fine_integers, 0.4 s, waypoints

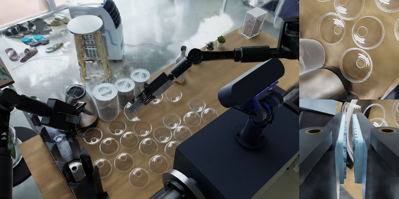R 485 7 263, 17 83 -54, 24 -56 -79, 4. L 504 206 287, -2 -56 -83, -55 70 -46, 83. Camera -120 393 1114, 53 -42 -74, -62 -79 0
48456,653,26298,-21483,-1672,-3278,417,50417,20607,28684,8060,-27202,8219,8280

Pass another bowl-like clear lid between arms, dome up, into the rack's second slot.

48262,2758,27762,-20188,-1055,-2641,355,50172,17831,28341,9805,-24575,9925,8440
